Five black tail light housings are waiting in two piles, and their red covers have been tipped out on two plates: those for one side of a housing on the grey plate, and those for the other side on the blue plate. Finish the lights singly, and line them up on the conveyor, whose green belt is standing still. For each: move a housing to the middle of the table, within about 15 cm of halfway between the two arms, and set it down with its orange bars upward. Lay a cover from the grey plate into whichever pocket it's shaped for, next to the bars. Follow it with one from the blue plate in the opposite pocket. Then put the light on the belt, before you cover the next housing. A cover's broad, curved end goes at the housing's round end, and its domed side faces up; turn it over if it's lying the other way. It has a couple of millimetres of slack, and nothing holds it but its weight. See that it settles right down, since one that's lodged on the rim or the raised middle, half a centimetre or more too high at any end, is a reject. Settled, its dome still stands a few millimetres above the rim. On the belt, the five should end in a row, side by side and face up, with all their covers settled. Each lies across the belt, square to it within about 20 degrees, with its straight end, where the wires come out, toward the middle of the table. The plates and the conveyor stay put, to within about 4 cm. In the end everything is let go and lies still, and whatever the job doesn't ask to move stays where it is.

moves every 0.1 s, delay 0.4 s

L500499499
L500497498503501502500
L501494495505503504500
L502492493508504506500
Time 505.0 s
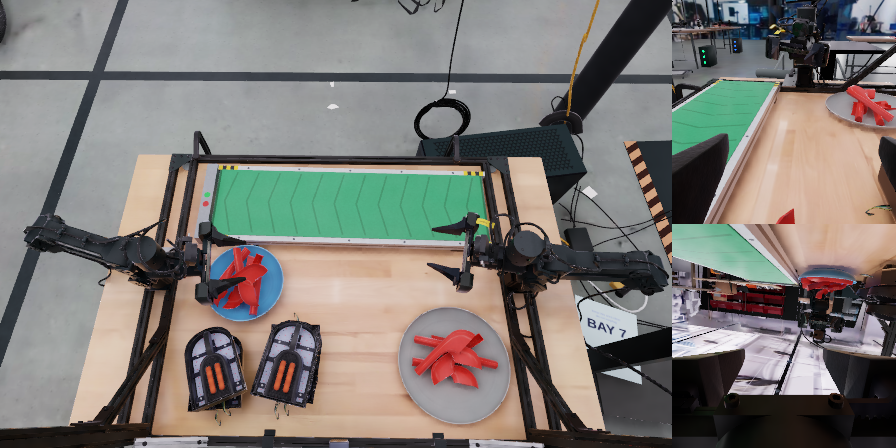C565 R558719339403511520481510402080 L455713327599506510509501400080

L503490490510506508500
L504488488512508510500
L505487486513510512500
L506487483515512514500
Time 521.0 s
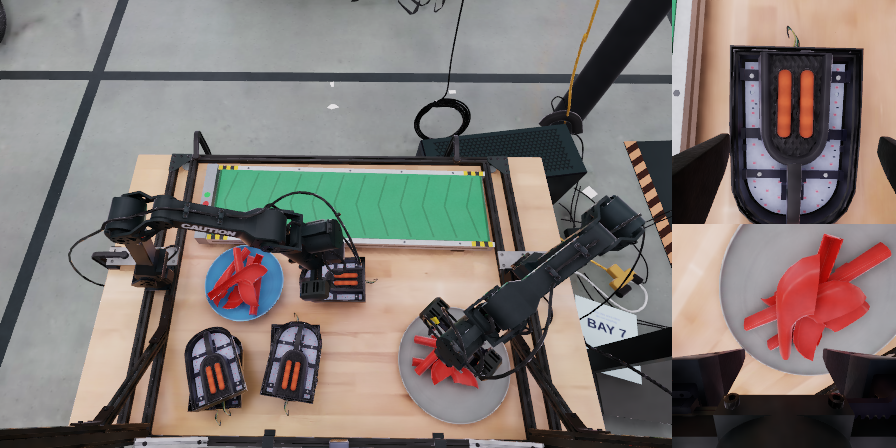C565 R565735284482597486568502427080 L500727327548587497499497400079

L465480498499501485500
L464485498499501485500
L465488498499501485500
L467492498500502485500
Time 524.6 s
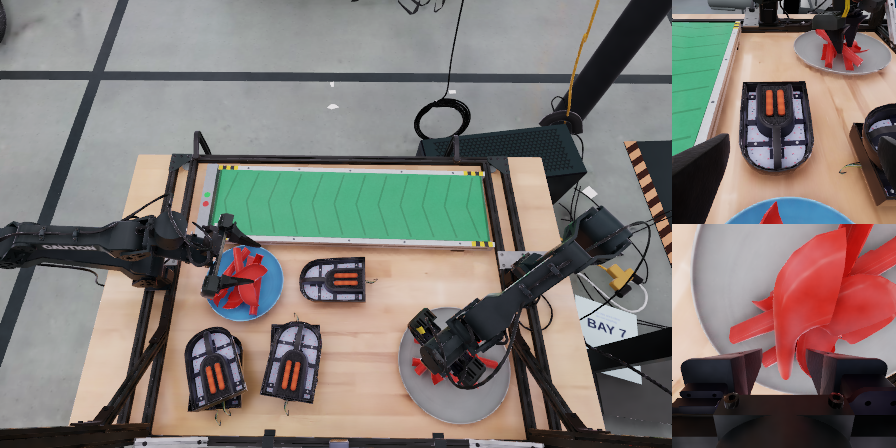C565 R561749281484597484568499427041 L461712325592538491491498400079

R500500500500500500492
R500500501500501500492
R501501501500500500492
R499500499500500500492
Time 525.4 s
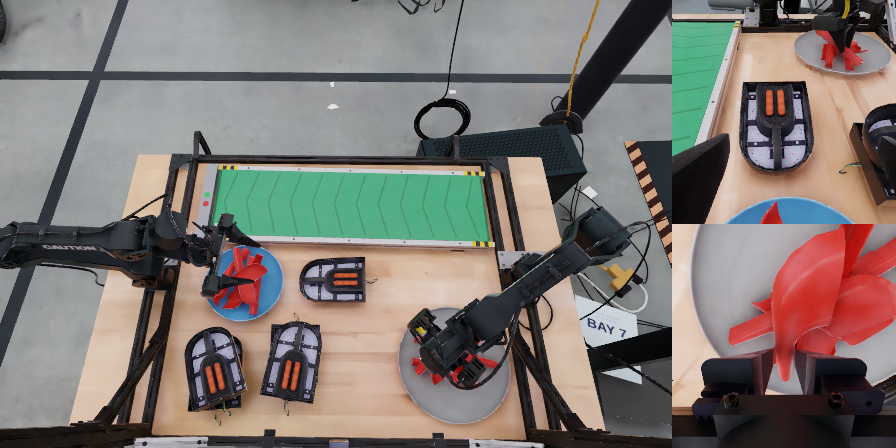C565 R561749281484597484568499427020 L461712325592538491491498400079

R500497500500500500506
R500494500
R500492499
R499492500
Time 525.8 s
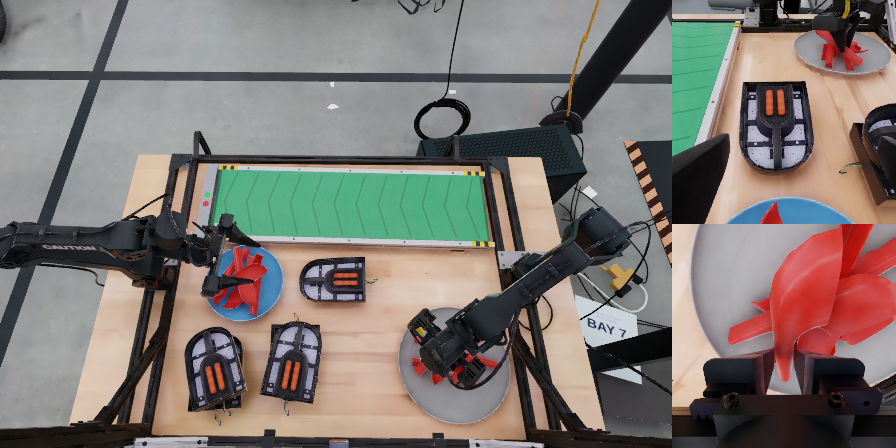C565 R561749281484597484568499427019 L461712325592538491491498400079

R500480500
R500467500
R500461500
R500462500
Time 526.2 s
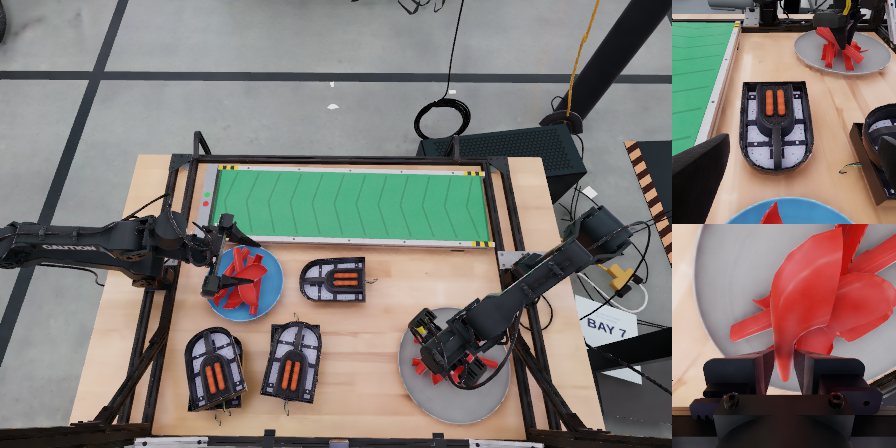C565 R561747281484597484568499427019 L461712325592538491491498400079

R500477500
R500492500
hold
hold
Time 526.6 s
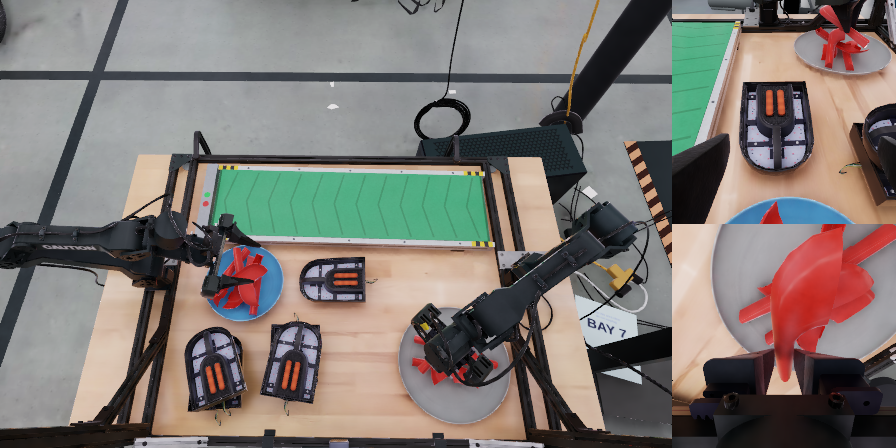C565 R561733281484597484568499427019 L461712325592538491491498400079

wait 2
R497503510498500501500
R493506521495500502500
R492511529494499502500
R491514530493499503500
R492514528493499503500
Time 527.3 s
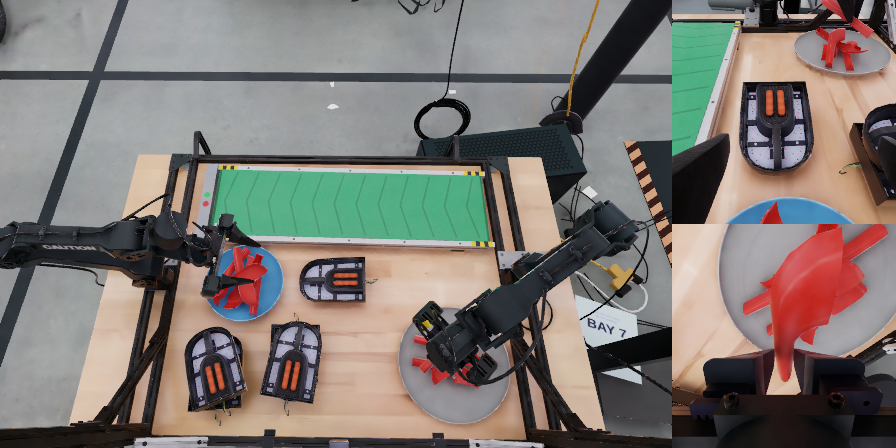C565 R560731282484597483568499426019 L461712325592538491491498400079

R492514528493499503500
R492515530494499502500
R492515529494499502500
R492515528494499502500
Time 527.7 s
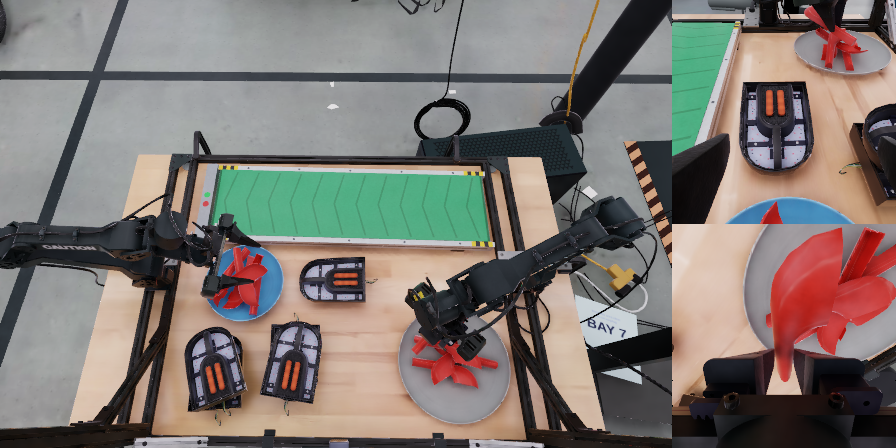C565 R557736294480594474568494427019 L461712325592538491491498400079

R492517529493499503500
R492516527493499503500
R493519526494499502500
R493521527494499502500
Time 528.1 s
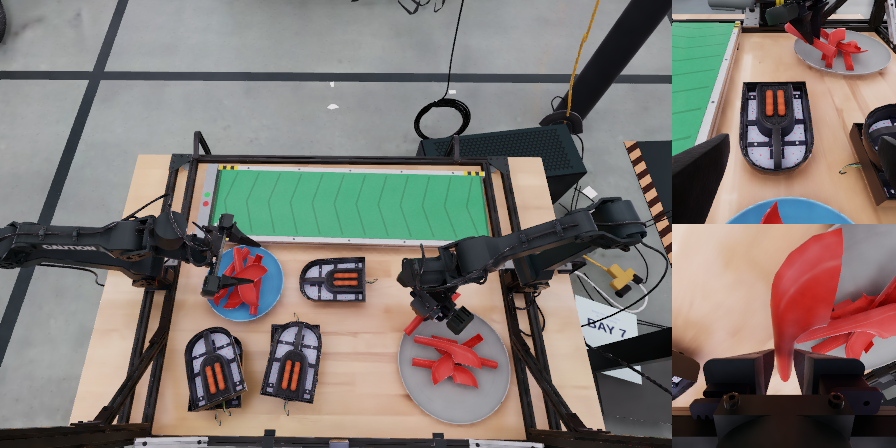C565 R554742305478591465569489429019 L461712325592538491491498400079

R494520525494500502500
R497515513497500501500
R499513503
R500509499
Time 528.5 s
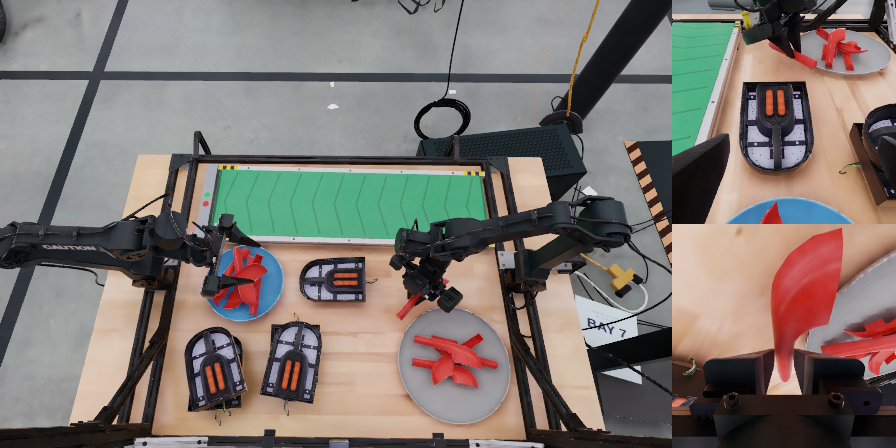C565 R550749316476586456570484430019 L461712325592538491491498400079

R500505500
R501503500
R501504500
R501503500500500500518
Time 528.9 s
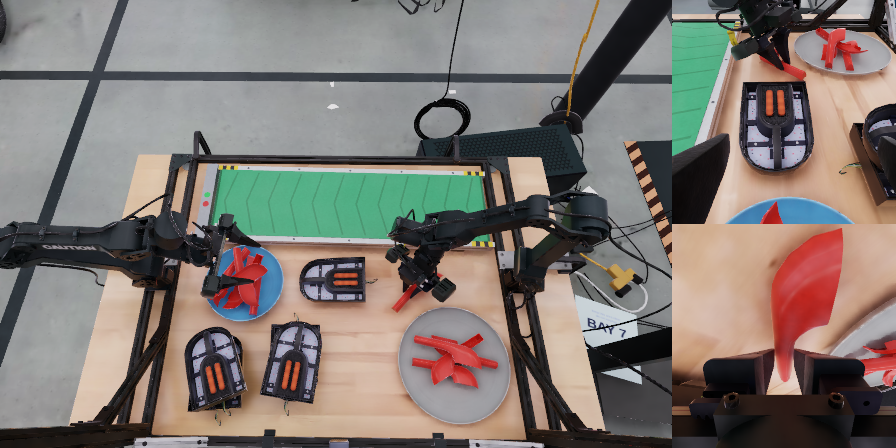C565 R549754319475585453571483431019 L461712325592538491491498400079

R501502499500500500518
R500500499500500500512
hold
hold
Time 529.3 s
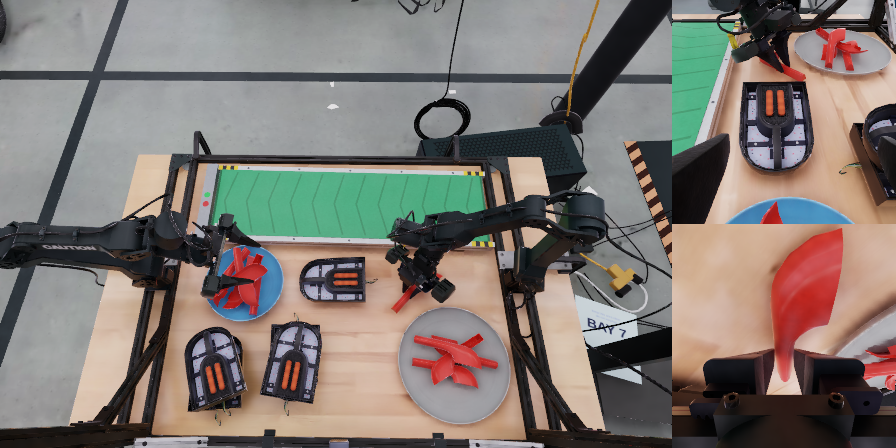C565 R550755319474585453570483431024 L461712325592538491491498400079

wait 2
R501492500504499496500
R501484501508498492500
R500486501512498489500
R500492500514498487500
R499495500515498486500
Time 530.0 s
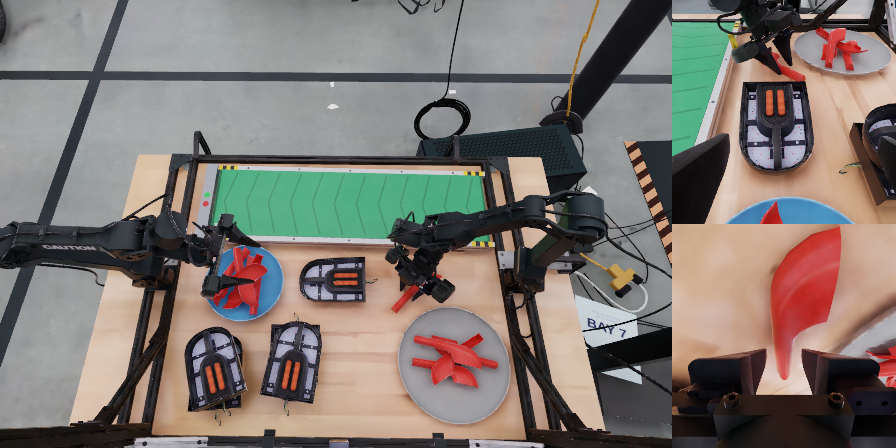C565 R549754319475585454571484431036 L461712325592538491491498400079

R500495500515497486500
R499494501514497486500
R498494500514497486500
R498494501515498486500
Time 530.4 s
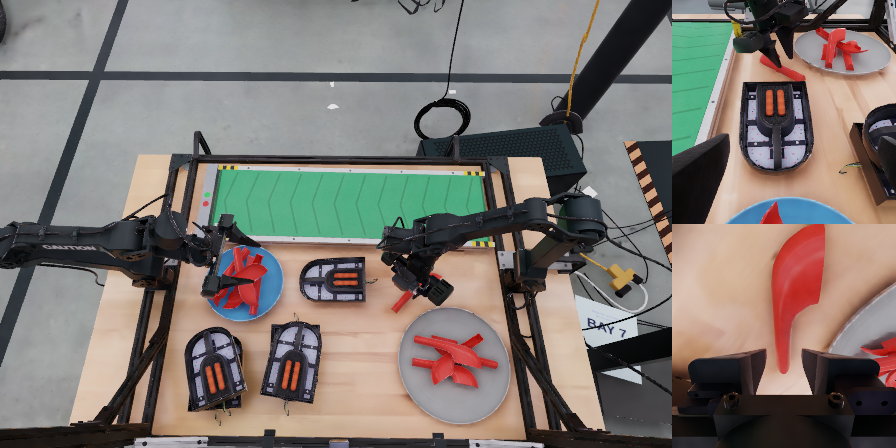C565 R549750320493595471570484431036 L461712325592538491491498400079

R498494500515498486500
R499493500515497486500
R499493501515497486500
R499496501509498492500
